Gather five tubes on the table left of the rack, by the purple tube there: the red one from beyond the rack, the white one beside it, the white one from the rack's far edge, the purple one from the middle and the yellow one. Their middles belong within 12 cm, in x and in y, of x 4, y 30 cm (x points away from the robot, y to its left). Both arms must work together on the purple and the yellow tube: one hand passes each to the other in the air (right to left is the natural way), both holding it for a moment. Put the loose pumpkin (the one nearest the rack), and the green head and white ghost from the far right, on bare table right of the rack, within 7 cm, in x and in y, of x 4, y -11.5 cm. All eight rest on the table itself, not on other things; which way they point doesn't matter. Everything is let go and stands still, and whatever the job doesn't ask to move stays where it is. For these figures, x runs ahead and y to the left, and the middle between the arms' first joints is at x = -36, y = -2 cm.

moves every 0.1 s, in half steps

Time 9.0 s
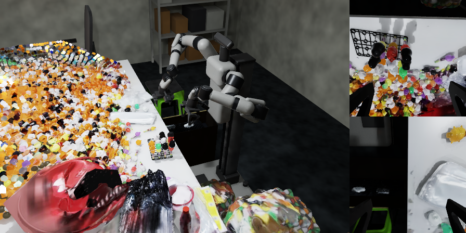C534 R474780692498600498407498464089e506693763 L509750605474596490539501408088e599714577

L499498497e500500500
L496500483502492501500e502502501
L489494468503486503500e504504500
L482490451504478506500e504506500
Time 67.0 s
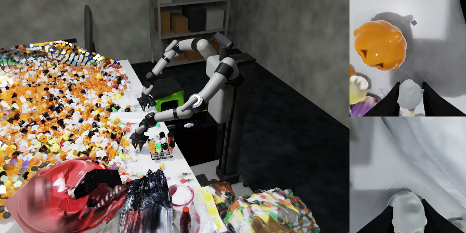C534 R439812725494600494424492435029e501701758 L438811613488599494596509472025e524720606

L500500500500500500475
R501478498 L503502497
R501454498
R501434485
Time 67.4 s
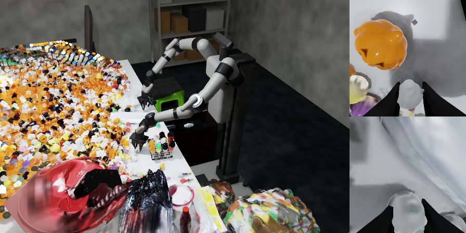C534 R439806723493600493425491434029e502698759 L438811613488599494596509473025e524720606

R511432476500500500490
R517446472
R520464463500498500490
R526478452
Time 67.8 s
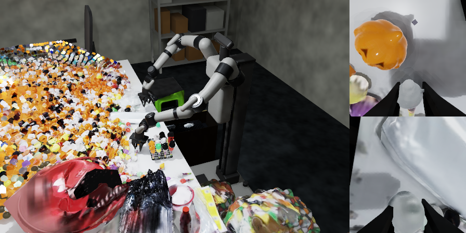C534 R441797718492599493426490433029e504692761 L438811613488599494596509473025e524720606

R535484441501496498490
R535488436
R530494430501496498490
R536498428499494497490
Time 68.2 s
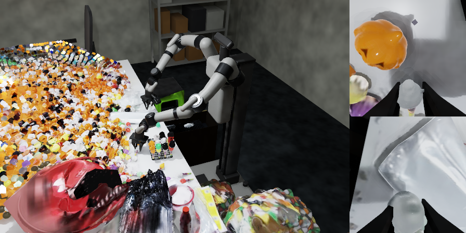C534 R448796704493600494428490431029e503692759 L438811613488599494596509473025e524720606

R537500429499494497490
R534498432501494498490
R534498432
R535498430501494498490
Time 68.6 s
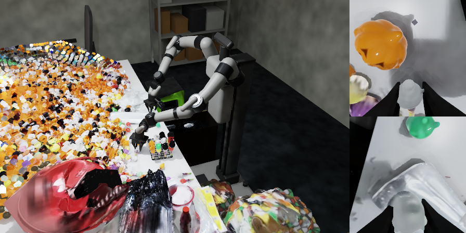C534 R455796691494600493430491429029e500694755 L438811613488599494596509473025e524720606

R537500430501494498490
R534498432500494500490
R537500430500494500490
R536502432501494498490
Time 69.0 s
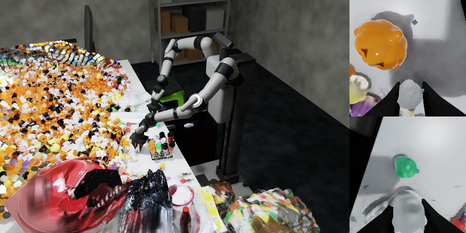C534 R460796679494600493432490427029e496697751 L438811613488599494596509473025e524720606

R537502430501492498490
R535514434501494498490
R538528439501494498490
R537534448501494498490
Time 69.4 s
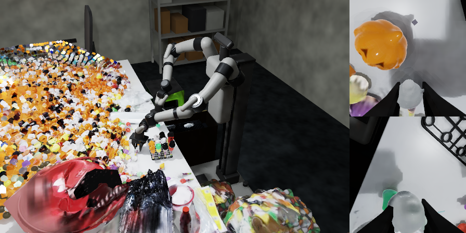C534 R468798664495600492436490424029e492703743 L438811613488599494596509473025e524720606

R520524469
R507526486
R501534496
R505536498
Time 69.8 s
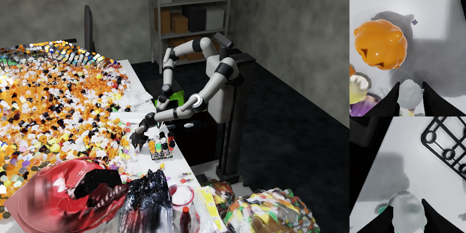C534 R470804662495600492436491423029e490708739 L438811613488599494596509473025e524720606

R507528494
R502522494
R501518496
R501516498
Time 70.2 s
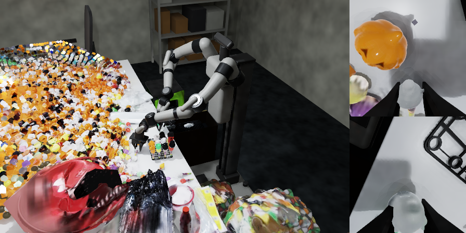C534 R470808661495600492436491423029e490711737 L438811613488599494596509473025e524720606

R501512496
R501512498
R501512498
R501514498
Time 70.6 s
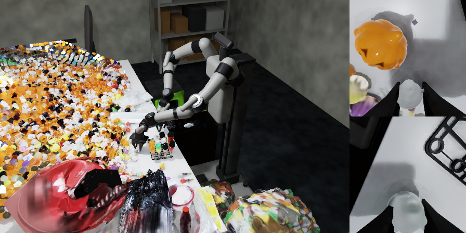C534 R470810660495600492436491423029e490712737 L438811613488599494596509473025e524720606

R501510498
R501504498
hold
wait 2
R500502500500500500523
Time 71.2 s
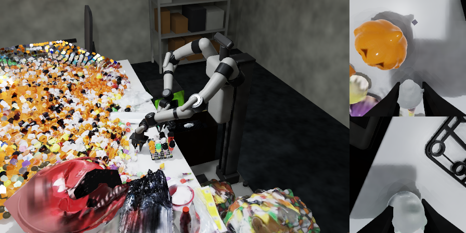C534 R471811660495600492436491423029e490713736 L438811613488599494596509473025e524720606

R500502500500500500523
R499502502502500501521
hold
hold
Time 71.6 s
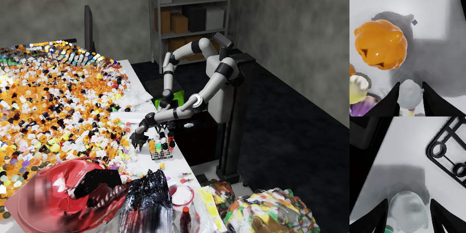C534 R471811660495600493437491423050e490713736 L438811613488599494596509473025e524720606

hold
hold
R497474501500498500500 L501476498
R497448501 L501454498
R492444499501486503500 L504438478
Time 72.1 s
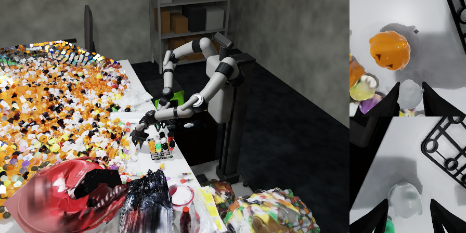C534 R470806659494600492439491422050e490709737 L438806615488599496595510471025e526718603

R489458500503476503500 L506430455
R489468500502474505500 L511442453
R486476503502476505500 L517456442497506497490
R483482504503476503500 L522466436497512497490
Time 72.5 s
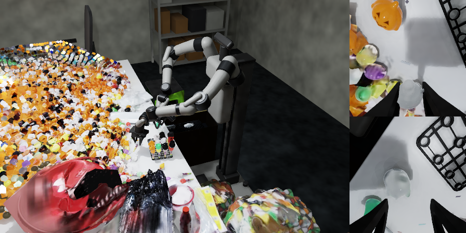C534 R468799658492599492454489412050e490704737 L440796607488599495594510468025e529711597

R480482501503474503500 L524468426497512497490
R474486501502476505500 L524472426496514499490
R474488501502476505500 L522474425496516499490
R475488497502474505500 L523480421496514499490
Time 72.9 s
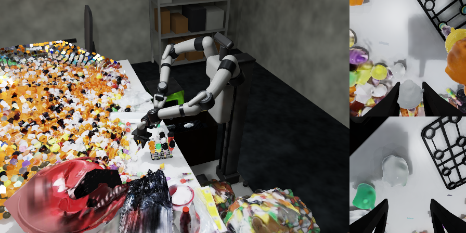C534 R464798658491599492471490405050e490701737 L445791595490599495590507456025e534707592

R472488494502474505500 L531484422498514499490
R473490492502474505500 L539486429497516501490
R476492489502474505500 L544488433497516501490
R477494487500474506500 L554492441498516499490
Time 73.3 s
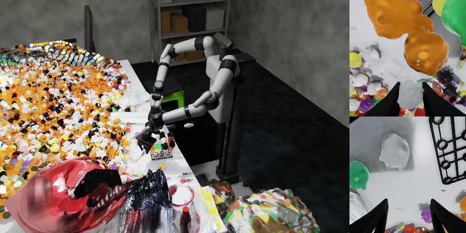C534 R458797658488599492489491401050e489700735 L454789582490599495584506446025e539704588

R474496488500472506500 L562496459498516499490
R476496489500472504500 L566502467496518499490
R477494487500474504500 L571504471496518499490
R476494485500474506500 L571504475498516499490
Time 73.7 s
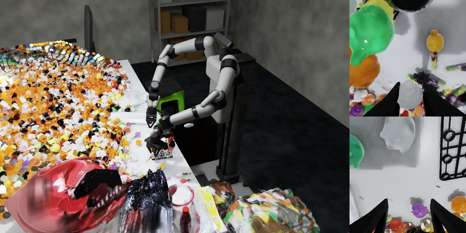C534 R454797657486599491505492400050e488700733 L465790578490599495577505437025e547701583

R478496485500474504500 L573504482498516499490
R477498487500474504500 L573506482498516499490
R477496487499472504500 L575504483499518497490
R479496488500472504500 L573504482497518497490
